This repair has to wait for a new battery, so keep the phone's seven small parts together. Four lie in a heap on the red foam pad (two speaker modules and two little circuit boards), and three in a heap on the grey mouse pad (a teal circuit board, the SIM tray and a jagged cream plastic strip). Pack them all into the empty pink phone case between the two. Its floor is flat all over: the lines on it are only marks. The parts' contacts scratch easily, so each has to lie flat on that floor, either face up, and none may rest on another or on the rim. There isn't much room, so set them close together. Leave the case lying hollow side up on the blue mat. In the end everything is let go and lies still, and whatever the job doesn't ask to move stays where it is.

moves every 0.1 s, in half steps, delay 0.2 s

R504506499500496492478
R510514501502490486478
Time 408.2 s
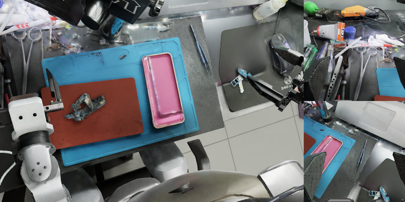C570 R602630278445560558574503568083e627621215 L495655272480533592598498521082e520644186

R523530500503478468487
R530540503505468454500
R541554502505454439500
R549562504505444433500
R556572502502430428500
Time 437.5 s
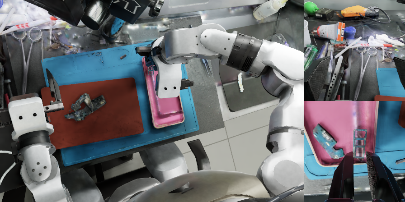C570 R563676284501600501401501489014e600609269 L495655272480533592598498521082e520644186

R507504498
R504504499
R504504499
R504502499
R500500500
hold
R500498500
R500496500
R498496499
R500496500500500500514
R499496502500500500505
hold
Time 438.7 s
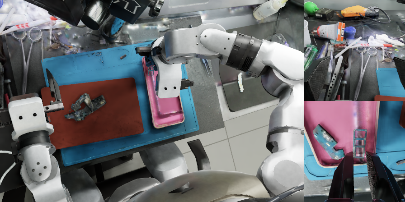C570 R563676284501600500401501489015e600610269 L495655272480533592598498521082e520644186

R496496501
R496496501
R498496501
R498498501
R498484501
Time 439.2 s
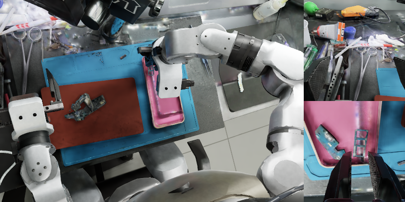C570 R563676284502600500401502489019e601609269 L495655272480533592598498521082e520644186

R498472501
R504466499
R510470495
R536478492500500500508
R553484488499500502508
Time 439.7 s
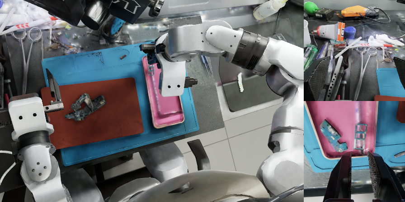C570 R565671284502600501401502490019e604606268 L495655272480533592598498521082e520644186

R582492484499500502505
R595500480
R614502479
R623502479
R631502478
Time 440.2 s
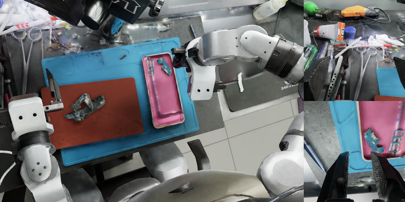C570 R583669282501600501400501492026e615599262 L495655272480533592598498521082e520644186

R634504476498494499500
R634508476
R633514478
R623524479
R614532481
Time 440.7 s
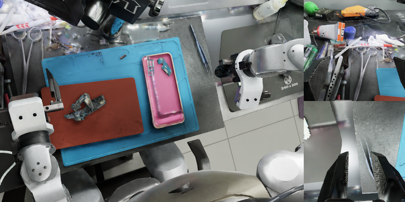C570 R610669278499600501401499490026e624592252 L495655272480533592598498521082e520644186

R590534484
R574534488500500494500
R545530490
R532524491497500495500
R524512490498500493500
